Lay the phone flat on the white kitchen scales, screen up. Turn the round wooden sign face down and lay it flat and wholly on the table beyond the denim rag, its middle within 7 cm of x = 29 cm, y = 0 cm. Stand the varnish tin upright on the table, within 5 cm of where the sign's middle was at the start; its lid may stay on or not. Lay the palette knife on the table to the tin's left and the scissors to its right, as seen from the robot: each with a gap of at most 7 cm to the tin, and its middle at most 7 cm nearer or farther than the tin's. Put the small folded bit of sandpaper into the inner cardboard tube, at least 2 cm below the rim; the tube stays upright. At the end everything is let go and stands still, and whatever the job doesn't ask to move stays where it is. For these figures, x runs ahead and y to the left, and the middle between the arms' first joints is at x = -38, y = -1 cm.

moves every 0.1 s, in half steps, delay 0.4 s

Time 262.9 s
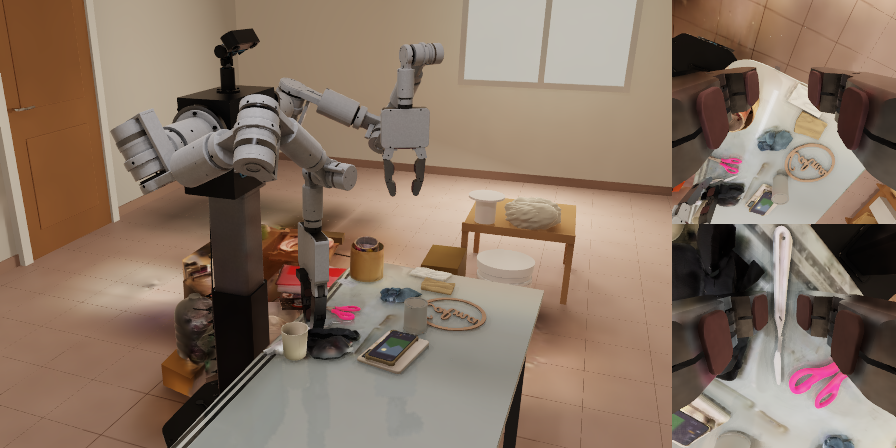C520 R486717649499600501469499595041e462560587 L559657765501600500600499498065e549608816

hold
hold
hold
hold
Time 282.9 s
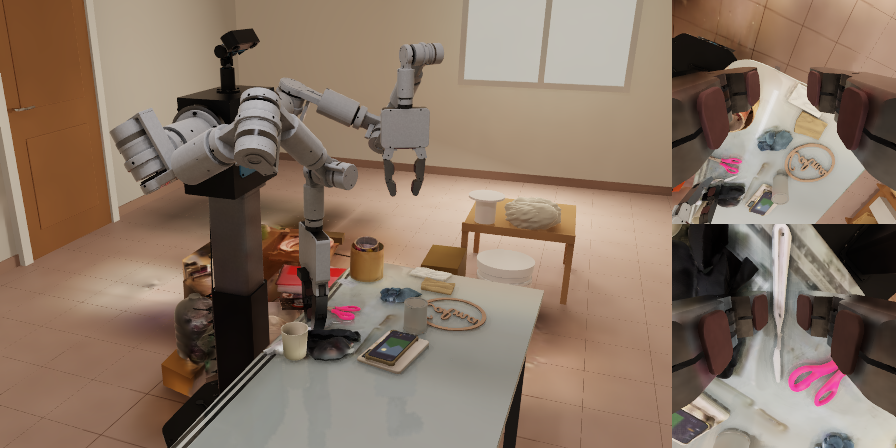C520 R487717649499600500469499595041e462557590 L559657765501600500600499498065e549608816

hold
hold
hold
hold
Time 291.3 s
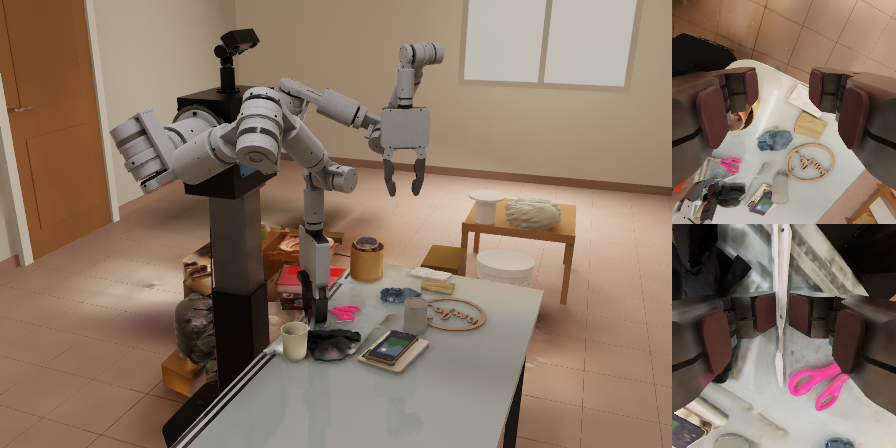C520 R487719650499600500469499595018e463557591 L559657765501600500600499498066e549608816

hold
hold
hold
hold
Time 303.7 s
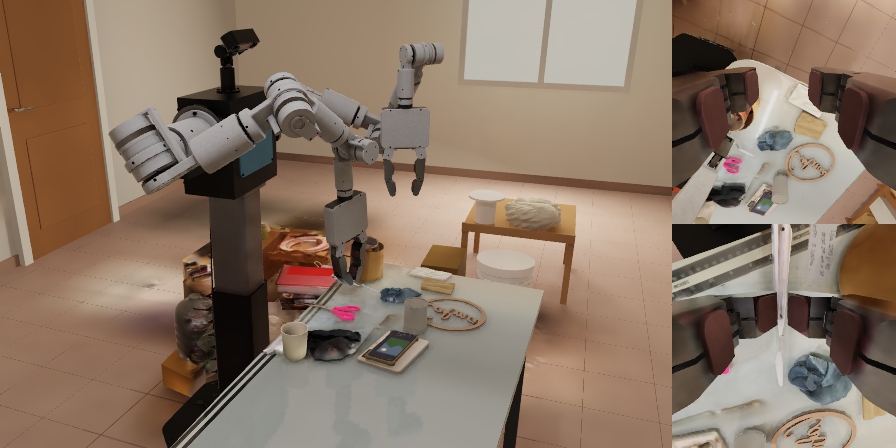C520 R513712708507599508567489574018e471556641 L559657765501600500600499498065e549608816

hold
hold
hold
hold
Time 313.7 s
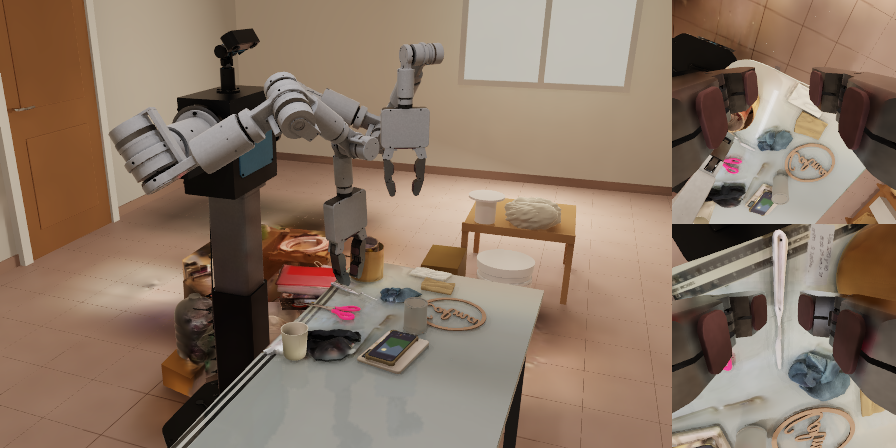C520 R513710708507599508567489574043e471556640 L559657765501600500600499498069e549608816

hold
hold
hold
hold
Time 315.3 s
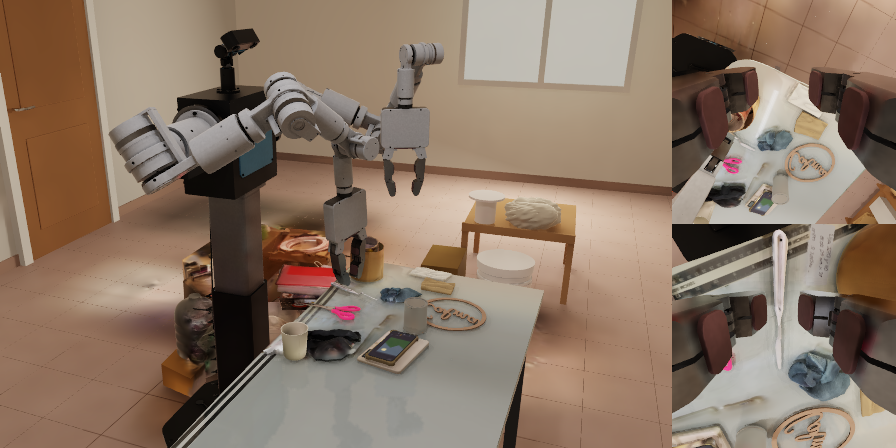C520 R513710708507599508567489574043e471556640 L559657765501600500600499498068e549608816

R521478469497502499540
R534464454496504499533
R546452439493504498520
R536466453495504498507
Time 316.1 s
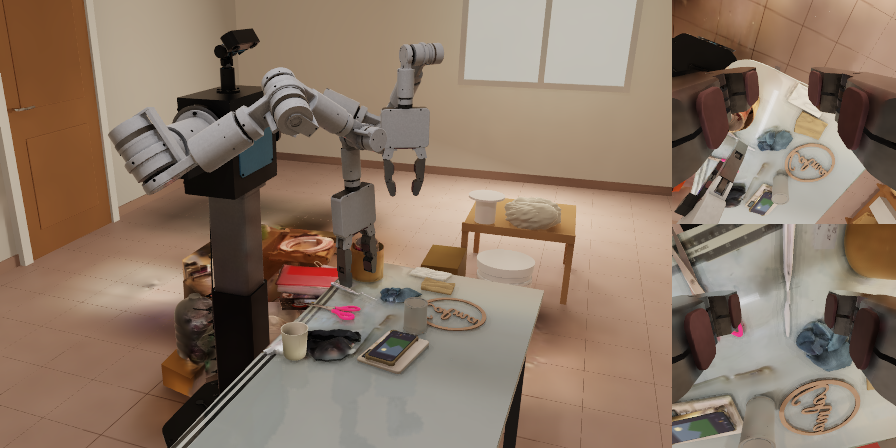C520 R520702698508600504568492573101e470553635 L559657765501600500600499498065e549608816

R513488483498502501500
R516490479
R510494488
R510494488497502499500
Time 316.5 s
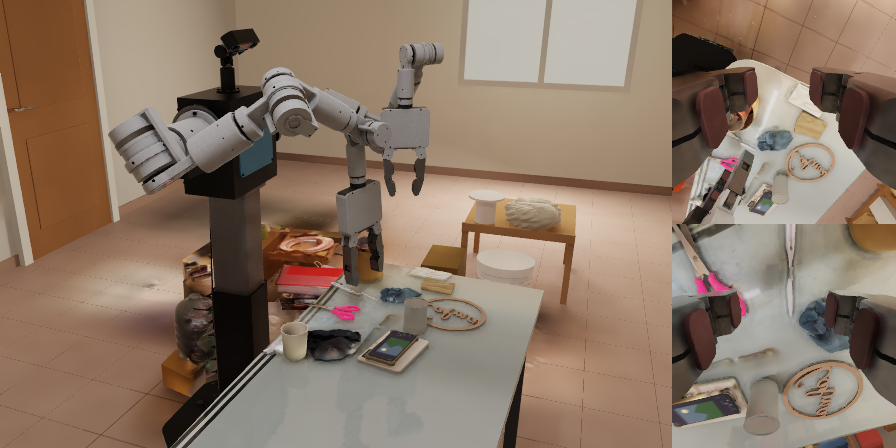C520 R523700693509600502569492572101e470553632 L559657765501600500600499498069e549608816

R515494482
R518494479
R516494479497502499500
R516492479
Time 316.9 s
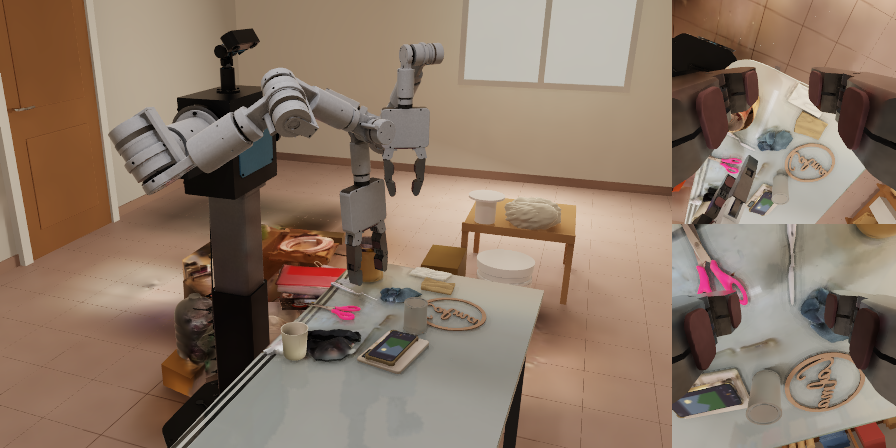C520 R526698689509600501570493571101e470553631 L559657765501600500600499498068e549608816

R516494479
R518494479498502501500
R510496488
R510498488
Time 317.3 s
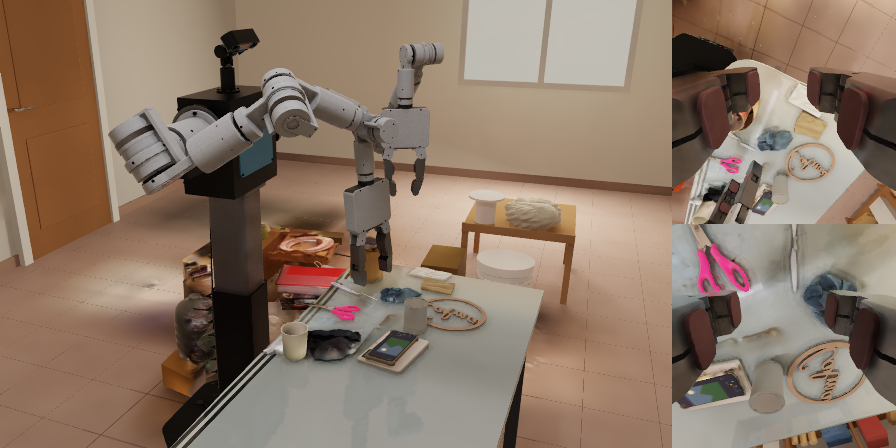C520 R530696685510600499571494570101e470553630 L559657765501600500600499498065e549608816

R515498482497500499500
R518498479
R518496479497502499500
R516496479
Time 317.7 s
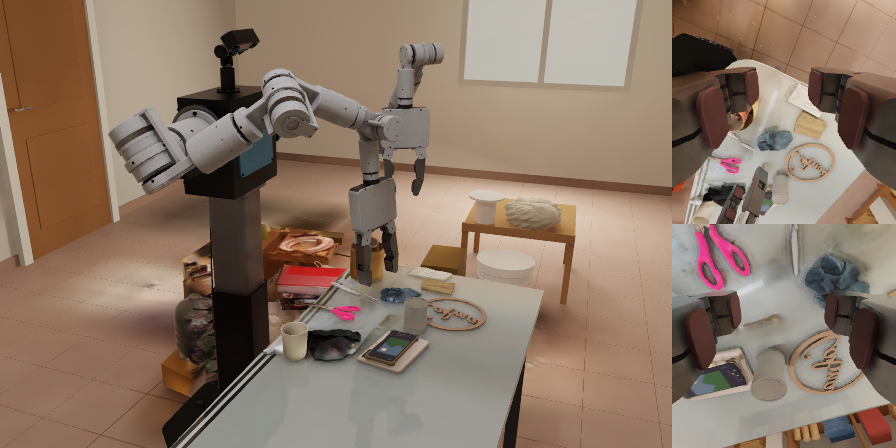C520 R533695681510599498572494570101e470553629 L559657765501600500600499498065e549608816

R518498479498502501500
R518498479
R510500488
R510500488497502499500
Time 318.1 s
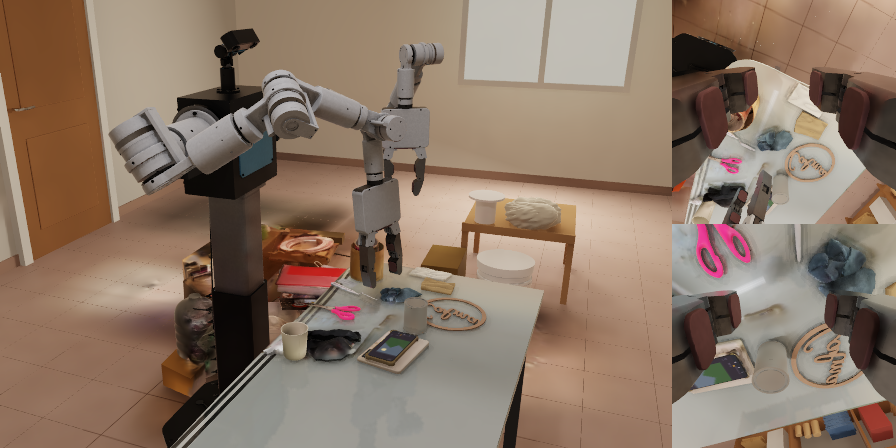C520 R536694677510599496572495569101e470554629 L559657765501600500600499498068e549608816

R517498481
R518496479
R516498479497502499500
R518498479
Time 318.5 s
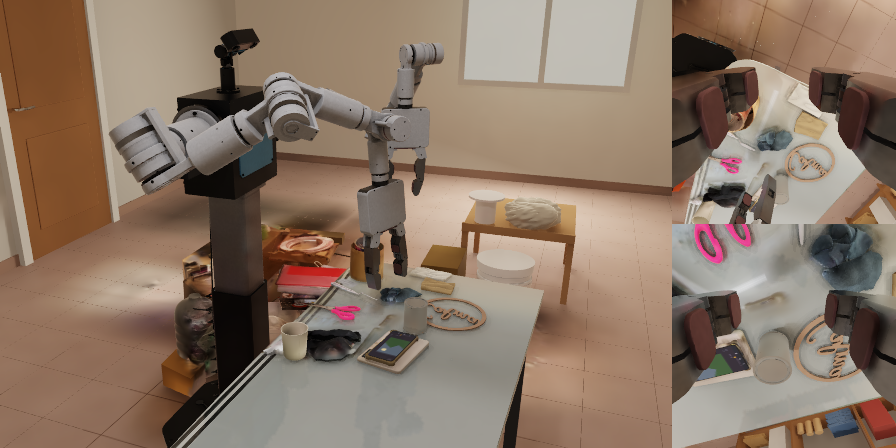C520 R540694673510599495573496568101e471555628 L559657765501600500600499498068e549608816

R518498479
R518498479498502501500
R510500486
R512500487
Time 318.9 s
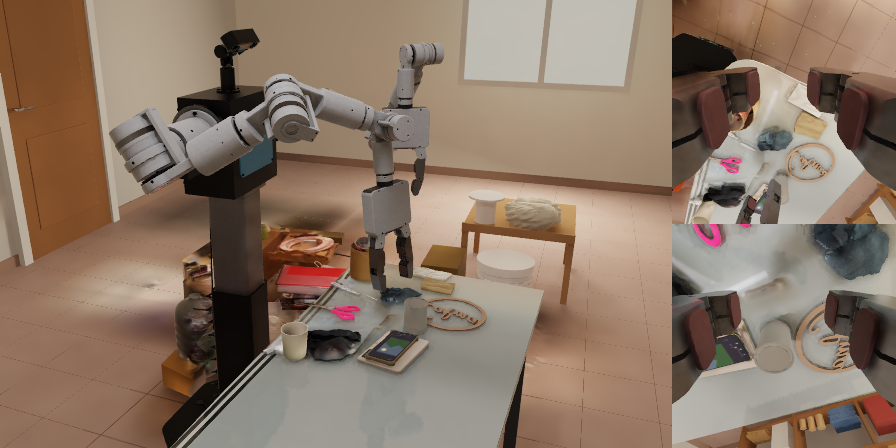C520 R543693669511599493574496567101e471556628 L559657765501600500600499498065e549608816

R515498482497500499500
R517498481
R515498482497502499500
R513498483
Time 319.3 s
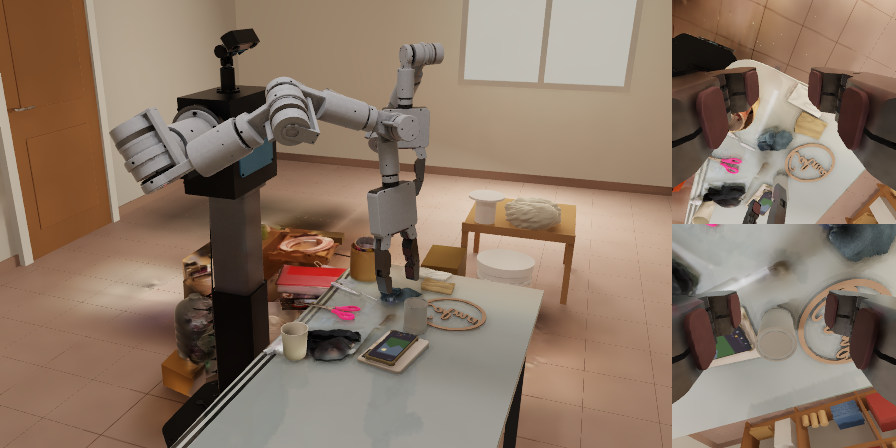C520 R547693664511599492574497567101e472558628 L559657765501600500600499498065e549608816

R512498485
R510500488
R509500488498502501500
R509500488e502502512
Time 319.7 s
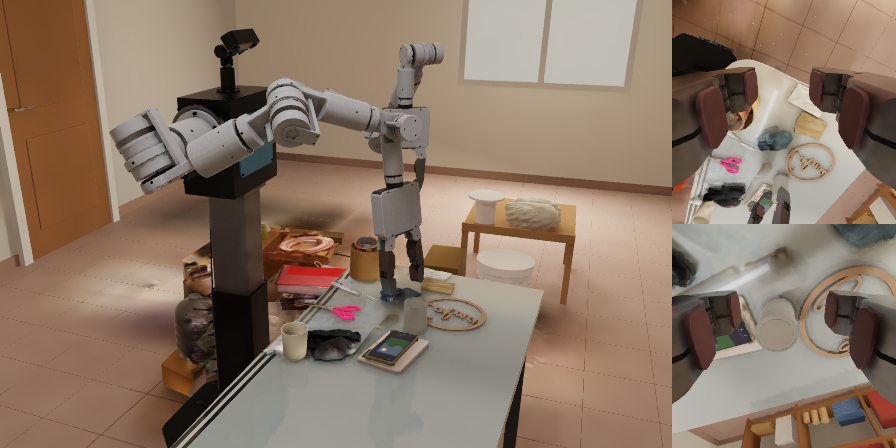C520 R550692661512599490575498566101e473559628 L559657765501600500600499498068e549608816

R509500490
R507498491
R508498493
R506498494497500499500
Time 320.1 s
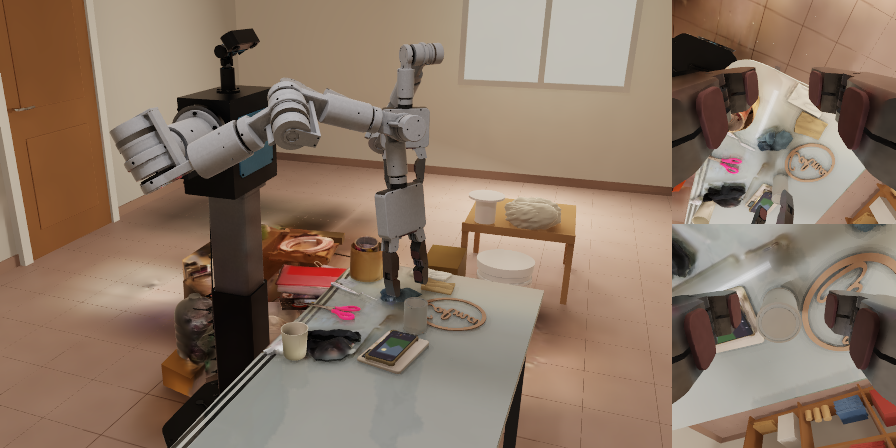C520 R552692657511599489576499565101e473560628 L559657765501600500600499498068e549608816

R504500494
R504500494
R504500494
R504500494
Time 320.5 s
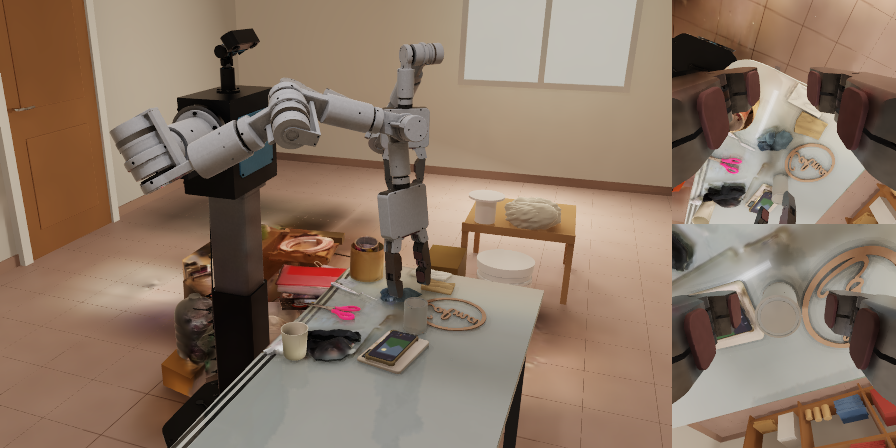C520 R554692656511599489576499565101e473560629 L559657765501600500600499498065e549608816

R504500494
R503500497
R503500497
R502500495500502500500
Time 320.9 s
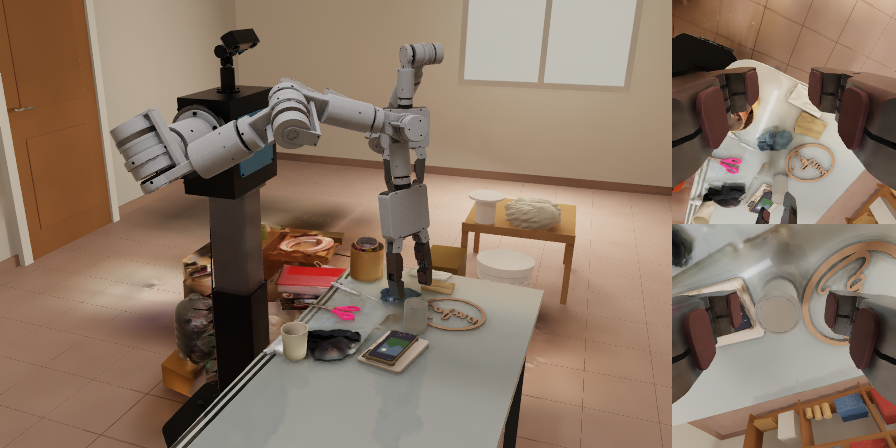C520 R554692655512599488576499565101e474561629 L559657765501600500600499498065e549608816

R501500497e500496511
R503500497e500496511
R503498490
R502498495
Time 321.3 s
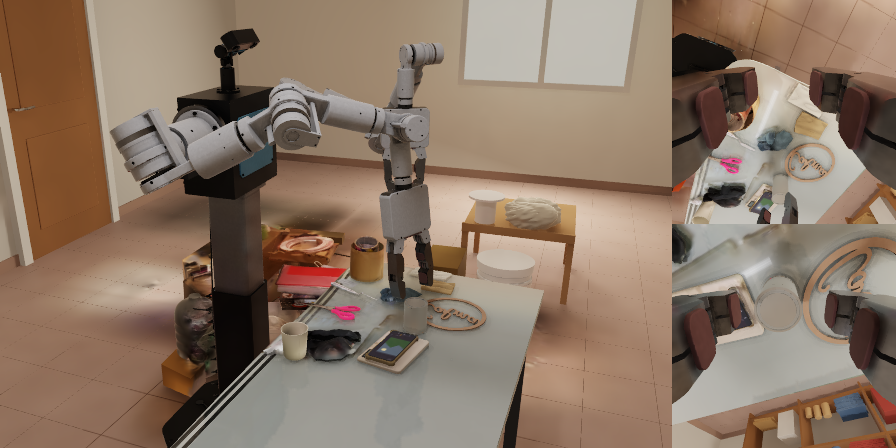C520 R555692654512599488576499565101e474561629 L559657765501600500600499498068e549608816

R503500497
R503500497
R503500497498500501500
hold
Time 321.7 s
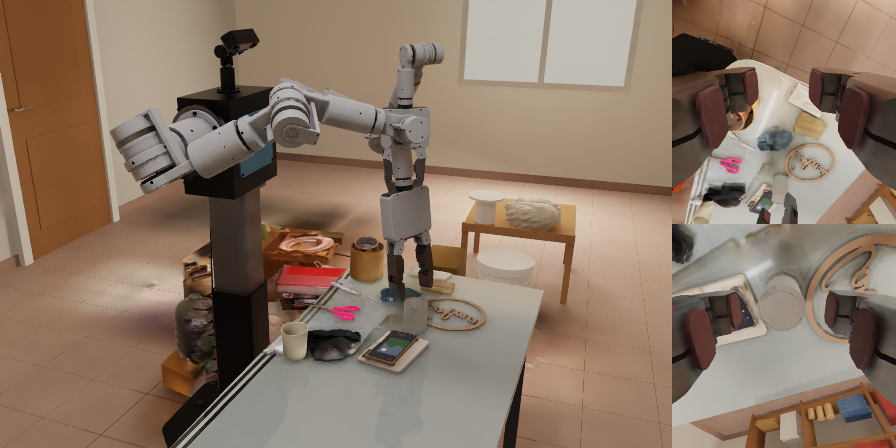C520 R555692653511599488576500565101e474561630 L559657765501600500600499498068e549608816

hold
hold
hold
hold
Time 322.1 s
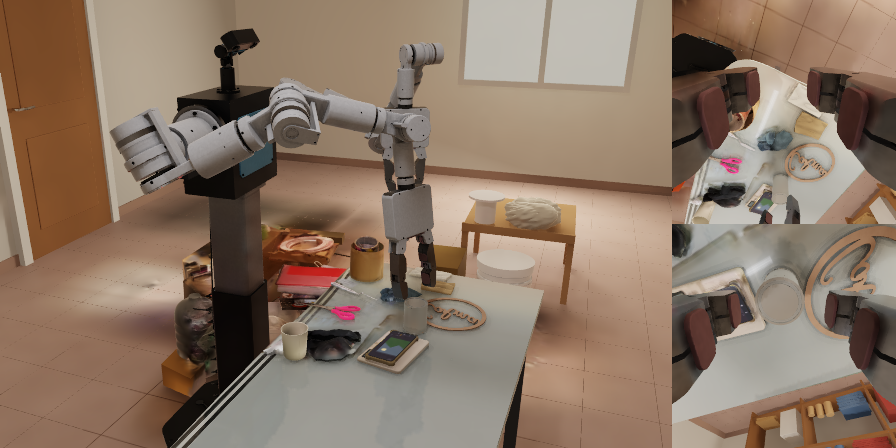C520 R556691652512598487576499564101e474561630 L559657765501600500600499498065e549608816

hold
hold
hold
hold
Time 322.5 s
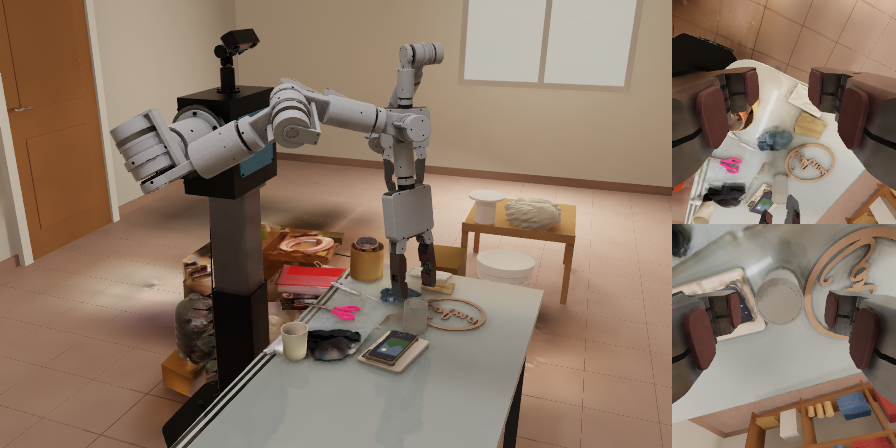C520 R557691652512598487576500565101e474561631 L559657765501600500600499498065e549608816

hold
hold
hold
hold
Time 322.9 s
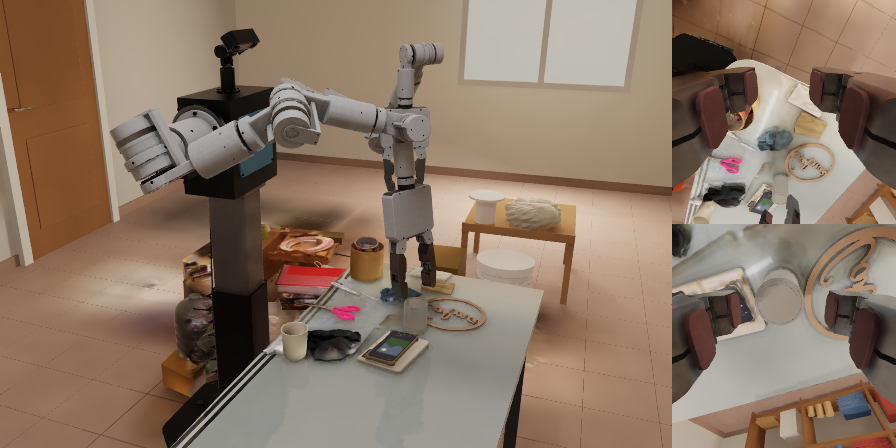C520 R557691652512598487576500565101e474561631 L559657765501600500600499498068e549608816

hold
hold
hold
hold
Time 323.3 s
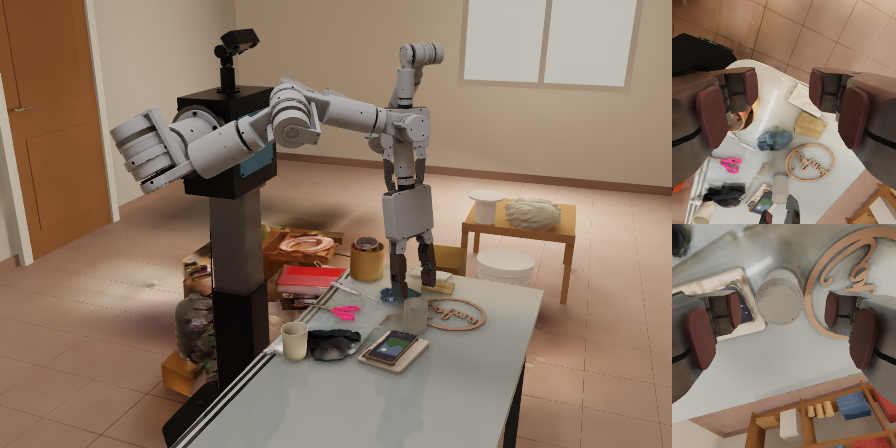C520 R556691652512598487576500565101e474562631 L559657765501600500600499498068e549608816

hold
hold
hold
hold
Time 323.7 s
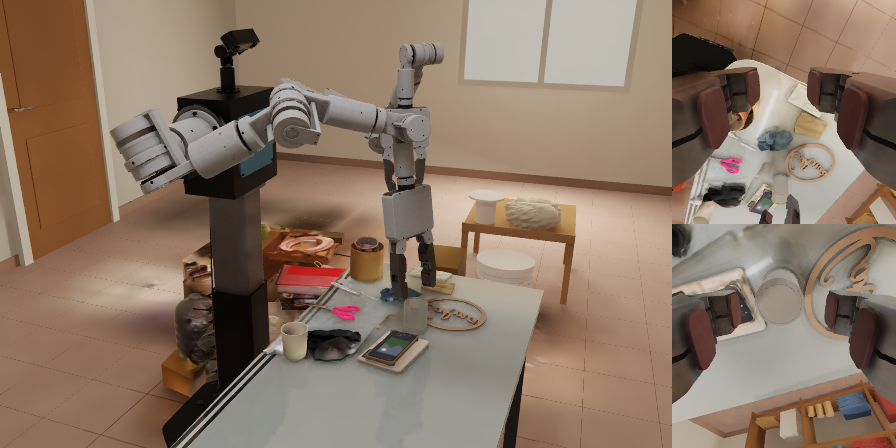C520 R556692652512598487576500565101e474562631 L559657765501600500600499498065e549608816

hold
hold
hold
hold
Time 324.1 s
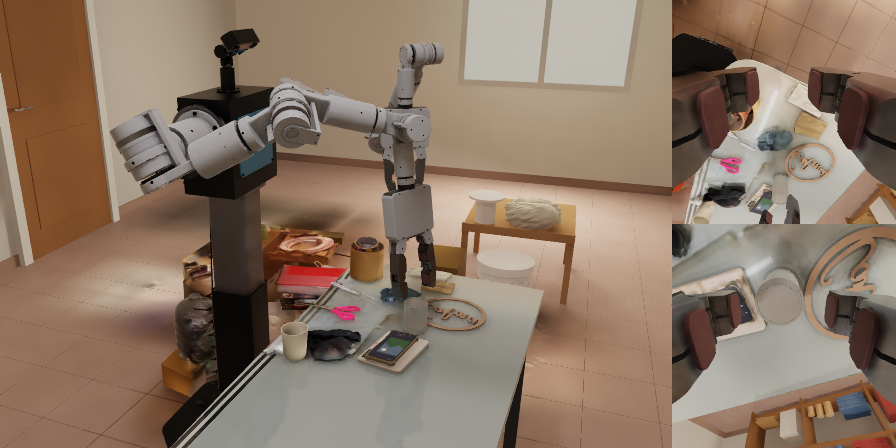C520 R556692652512598487576500565101e474562631 L559657765501600500600499498065e549608816

hold
hold
hold
hold
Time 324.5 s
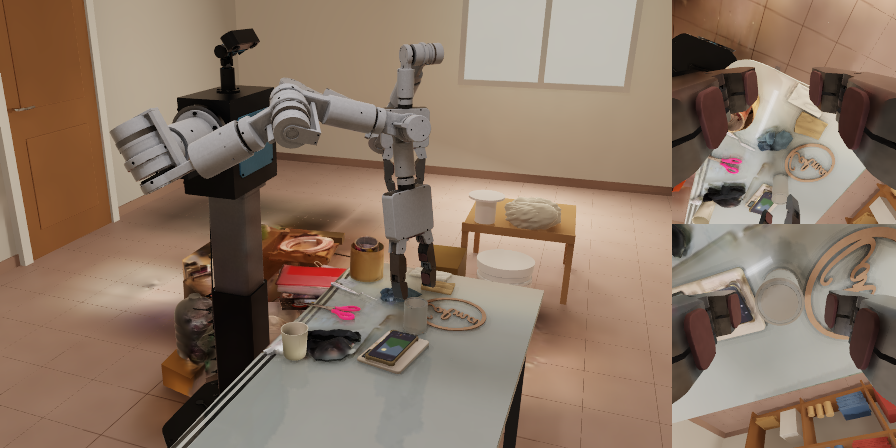C520 R556692652512598487576500565101e474562631 L559657765501600500600499498067e549608816

hold
hold
hold
hold
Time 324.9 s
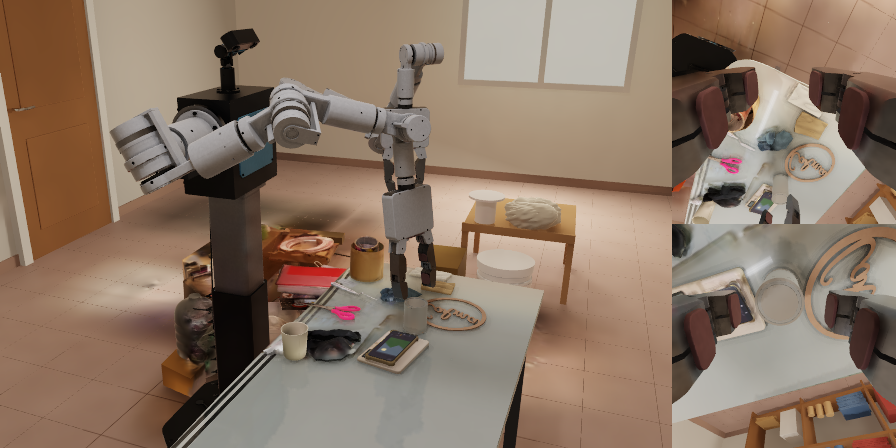C520 R556692652512598487576500565101e474562631 L559657765501600500600499498068e549608816

hold
hold
hold
hold
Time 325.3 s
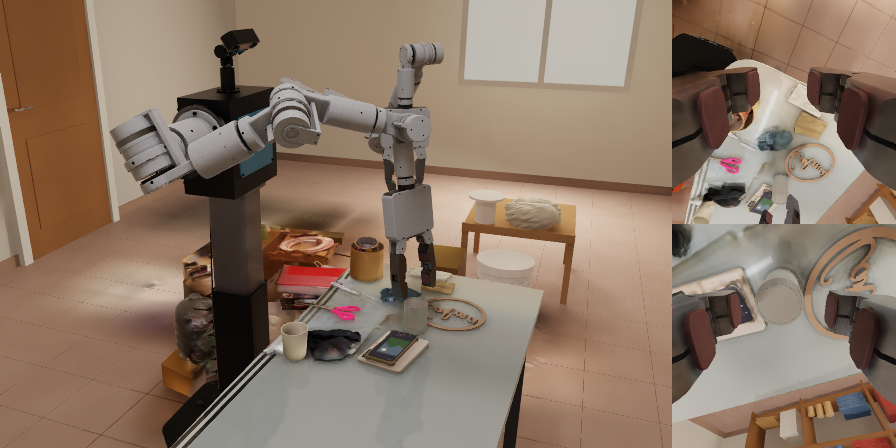C520 R556692652512598487576500565101e474562631 L559657765501600500600499498065e549608816

hold
hold
hold
hold
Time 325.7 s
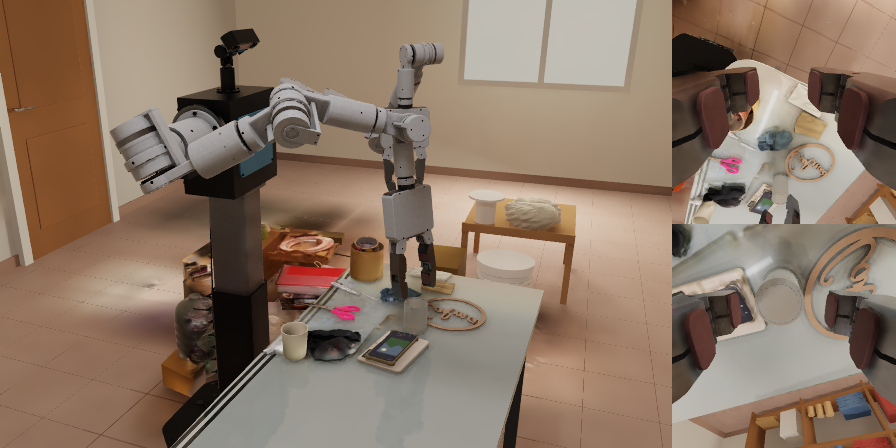C520 R556692652512598487576500565101e474562631 L559657765501600500600499498064e549608816

hold
hold
hold
hold
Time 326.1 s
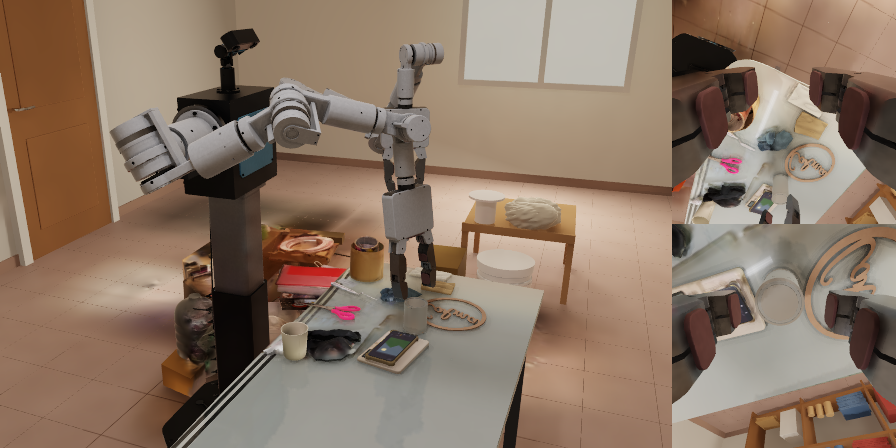C520 R556692652512598487576500565101e474562631 L559657765501600500600499498068e549608816

hold
hold
R504538494e508518497
R507610483e519556493
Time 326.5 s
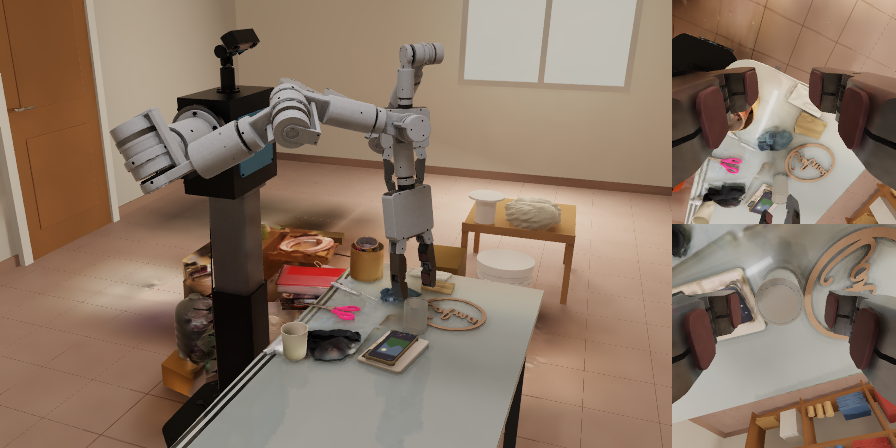C520 R556692652512598487576500565101e474562631 L559657765501600500600499498068e549608816

R500624481e518564491
R495564491e509532495
R495514498
hold
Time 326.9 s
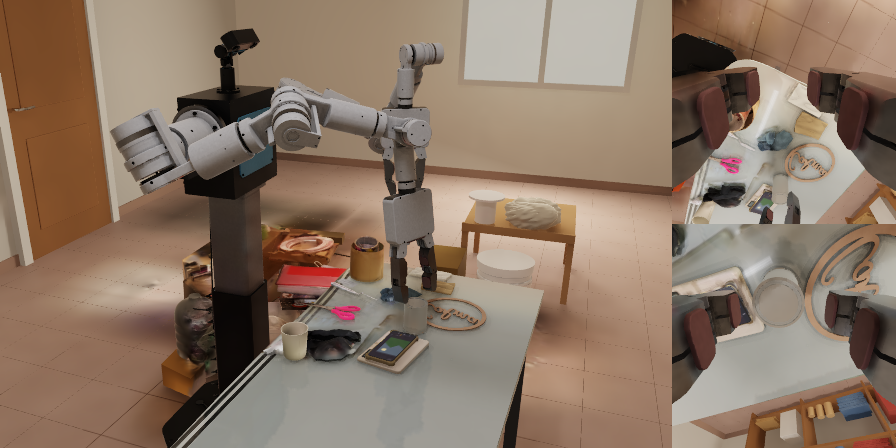C520 R558698651512598487576499565101e475564631 L559657765501600500600499498065e549608816

hold
hold
hold
hold
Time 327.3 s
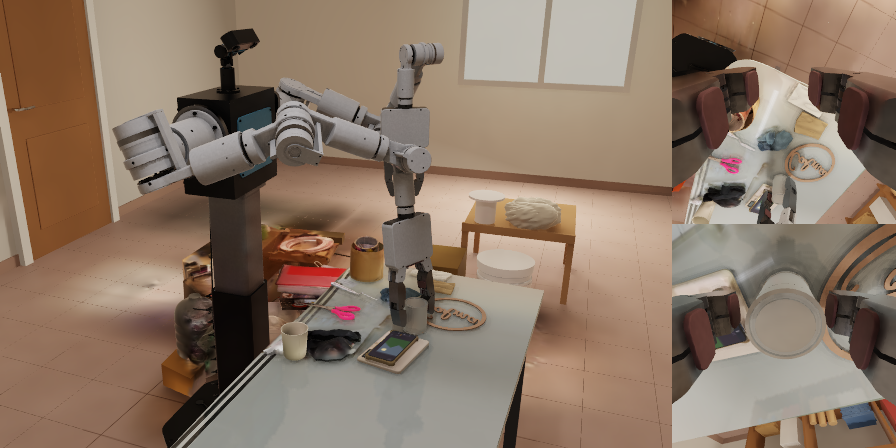C520 R556711649511599487576500565101e477572630 L559657765501600500600499498065e549608816

hold
hold
hold
hold
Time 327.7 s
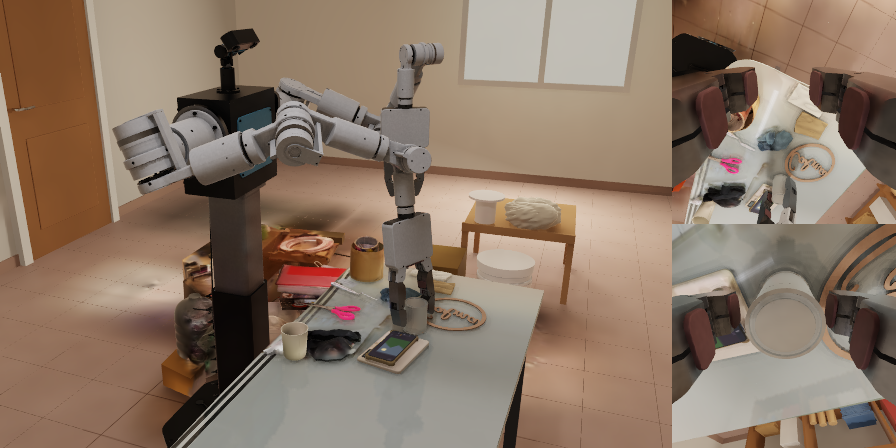C520 R556711649511599487576500565101e477572630 L559657765501600500600499498068e549608816

hold
hold
hold
hold
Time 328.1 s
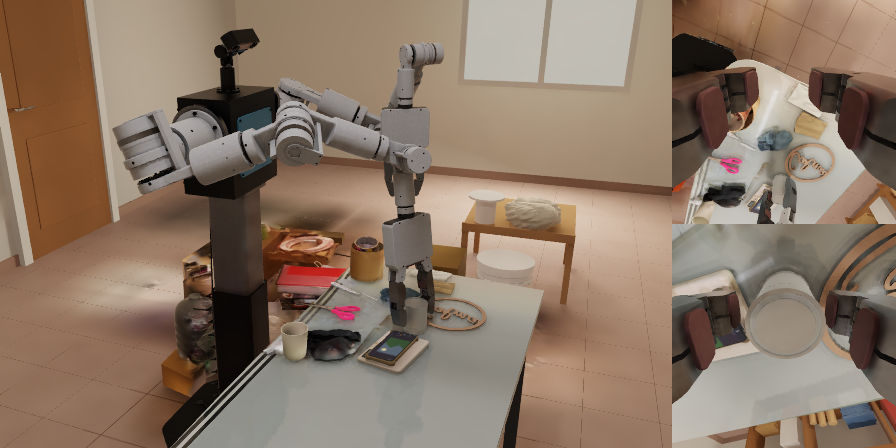C520 R556711649511599487576500565101e477572630 L559657765501600500600499498068e549608816

hold
hold
hold
hold
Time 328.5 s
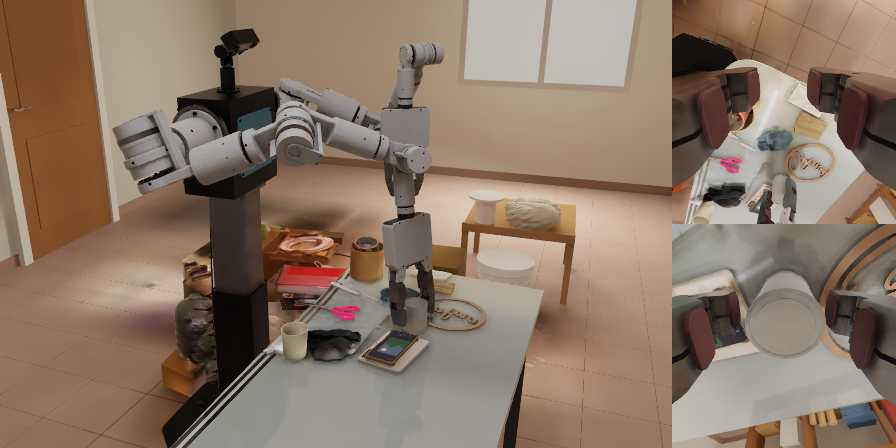C520 R556711649511599487576500565101e477572630 L559657765501600500600499498065e549608816

hold
hold
hold
hold
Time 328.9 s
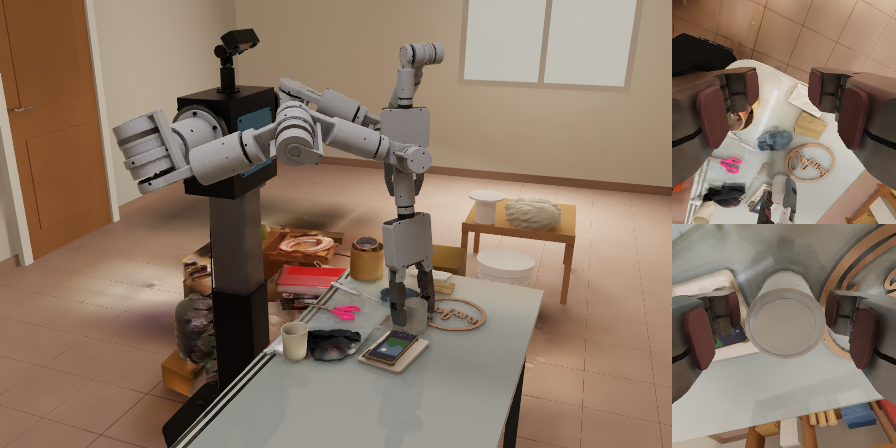C520 R556711649511599487576500565101e477572630 L559657765501600500600499498065e549608816

hold
hold
hold
hold
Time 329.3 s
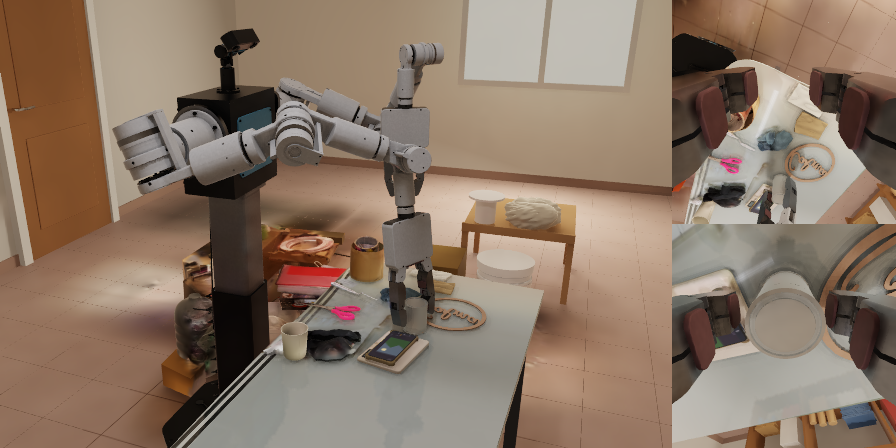C520 R556711649511599487576500565101e477572630 L559657765501600500600499498068e549608816

hold
hold
hold
hold
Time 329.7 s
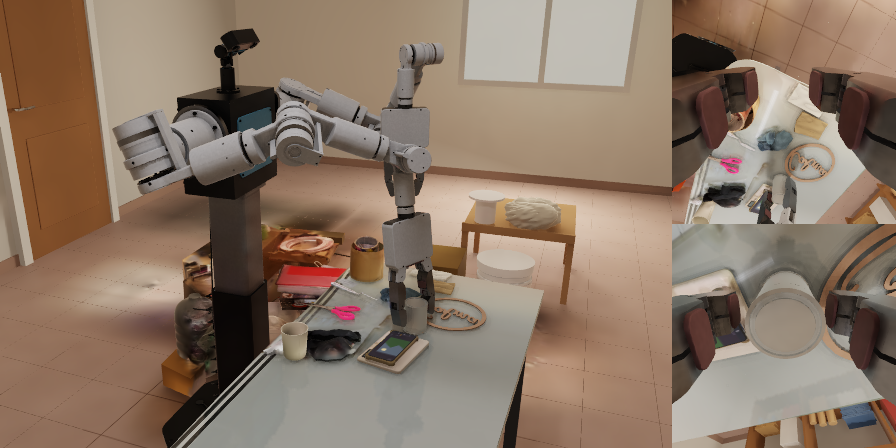C520 R556711649511599487576500565101e477572630 L559657765501600500600499498068e549608816

hold
hold
hold
hold
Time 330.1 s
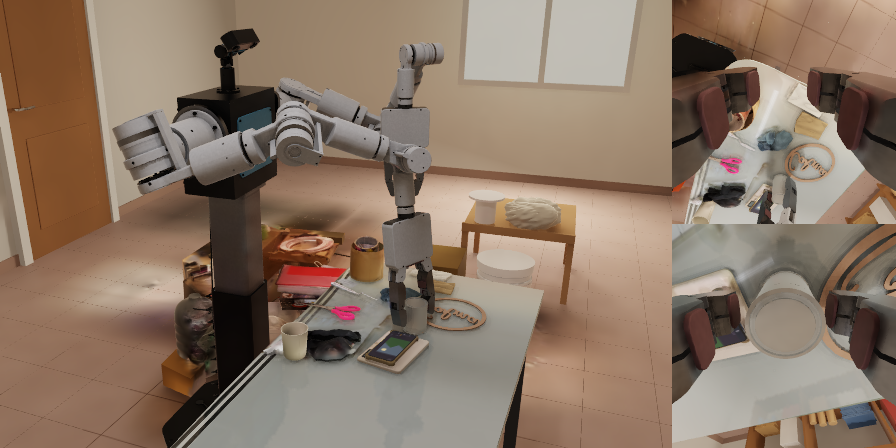C520 R556711649511599487576500565101e477572630 L559657765501600500600499498065e549608816

hold
hold
hold
hold
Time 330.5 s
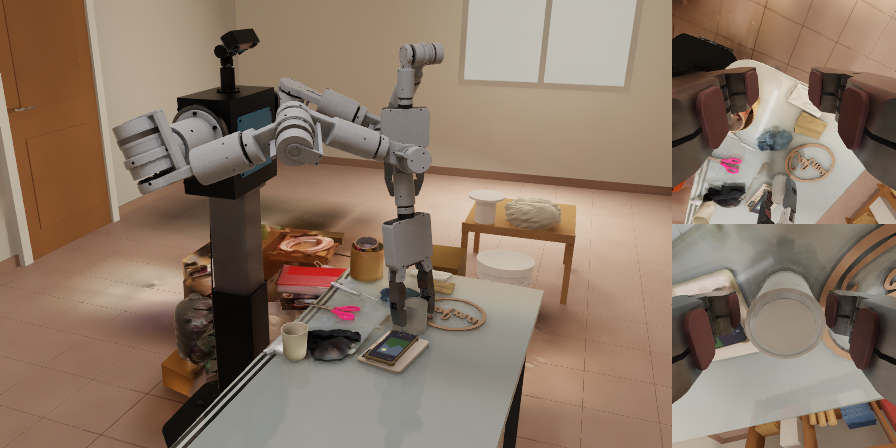C520 R556711649511599487576500565101e477572630 L559657765501600500600499498065e549608816

hold
hold
hold
hold
